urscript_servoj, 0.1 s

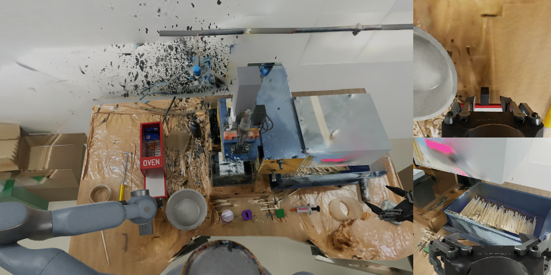R joints -119 40 107 93 38 -23 -76, 293 -569 266, 71 41 -57, 48 -87 -3, 103. L joints 136 31 -73 -129 42 0 57, 364 220 43, 33 3 -94, -6 100 1, 44. Camera 48 24 1187, 47 -3 -88, -5 -100 1
servoj([-2.0774, 0.7040, 1.8653, 1.6202, 0.6642, -0.4047, -1.3310]) # right
rq_move(0) # right
servoj([2.3758, 0.5489, -1.2821, -2.2494, 0.7385, -0.0035, 0.9877]) # left
rq_move(146) # left

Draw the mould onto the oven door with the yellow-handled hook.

servoj([2.2668, 0.4955, -1.3199, -2.3095, 0.6587, -0.0777, 1.0432]) # left
rq_move(145) # left
